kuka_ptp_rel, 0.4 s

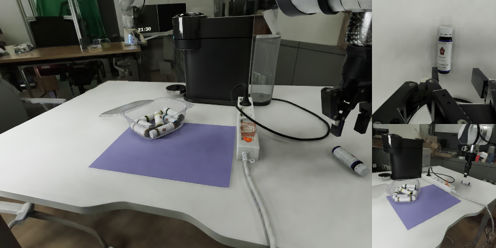R joints -38 44 -1 -95 0 140 -63, 533 -437 81, 0 -3 -100, -40 92 -3, 49. Camera 74 -239 306, 84 28 -46, 30 -95 -5

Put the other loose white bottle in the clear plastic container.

PTP_REL {A1 -0.52, A2 1.81, A3 -0.10, A4 1.42, A5 -0.03, A6 0.40, A7 -0.01}
GRIP(49.5)
